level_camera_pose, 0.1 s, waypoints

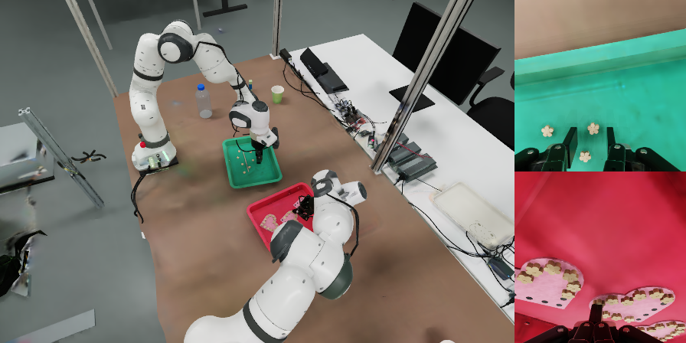R 174 1173 671, -62 76 18, -27 1 -96, 0. L 6 1173 982, -1 100 0, 6 0 -100, 33. Camera 1196, 0 79 61, 100 0 0
R543793418438576518473501404000 L501793495499600500506500400033

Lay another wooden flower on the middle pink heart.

R543794417438577516474500403000 L503795495500600500506500400033
